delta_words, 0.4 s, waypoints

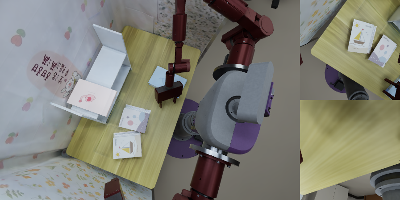R 114 996 208, 3 90 -43, 93 13 35, 92. L -113 621 -200, -24 96 12, -30 -19 93, 92. Camera 1043, 0 97 23, 100 0 0

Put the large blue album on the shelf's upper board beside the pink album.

R left 9 up 37 away 30 tipnear 8 cw 22 tipright 10 L right 2 down 1 tipaway 0
